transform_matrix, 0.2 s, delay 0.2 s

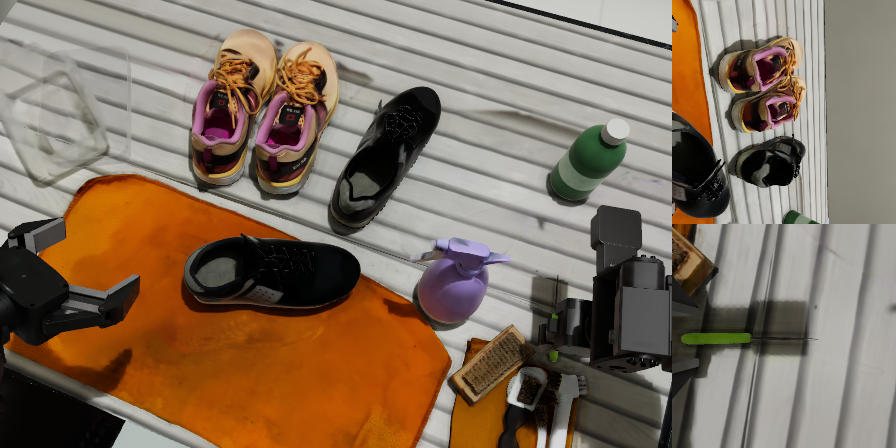R 372 -218 45, 0 0 -100, 16 -99 0, 32. L 269 308 203, 79 -31 -54, -29 -95 12, 107. Camera 163 16 826, 32 11 -94, 33 -94 0
right matrix: 0.988 0.156 0.001 0.372 0.156 -0.988 0.005 -0.218 0.001 -0.005 -1.000 0.045; gripper: 0.032
left matrix: 0.548 -0.286 0.786 0.269 -0.056 -0.950 -0.307 0.308 0.835 0.125 -0.536 0.203; gripper: 0.107

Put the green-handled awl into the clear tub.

right matrix: 0.986 0.166 -0.001 0.371 0.166 -0.986 -0.004 -0.219 -0.001 0.004 -1.000 0.031; gripper: 0.030
left matrix: 0.554 -0.299 0.777 0.276 0.013 -0.930 -0.366 0.295 0.833 0.213 -0.511 0.202
